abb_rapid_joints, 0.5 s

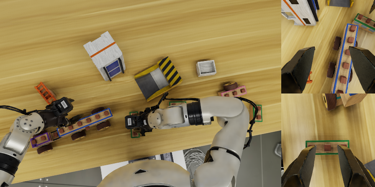R joints -56 -43 87 -23 61 41 -3, 186 0 80, 6 50 -86, 99 -10 0, 32. L joints -46 90 -72 -12 -56 12 -36, 261 171 162, 28 -57 -77, -91 -42 -1, 51. Camera 126 -11 894, 19 -4 -98, -18 -98 0
T_ROB_R: MoveAbsJ [-56.5,-43.0,86.9,-23.4,60.9,41.3,-2.6], vmax, fine, tool0;
T_ROB_R: g_MoveTo 31.5;
T_ROB_L: MoveAbsJ [-46.3,90.1,-71.8,-12.0,-56.2,12.4,-36.5], vmax, fine, tool0;
T_ROB_L: g_MoveTo 50.9;

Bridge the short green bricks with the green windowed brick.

T_ROB_R: MoveAbsJ [-53.1,-40.4,90.2,-16.9,54.9,36.6,-0.7], vmax, fine, tool0;
T_ROB_R: g_MoveTo 31.3;
T_ROB_L: g_MoveTo 51.3;
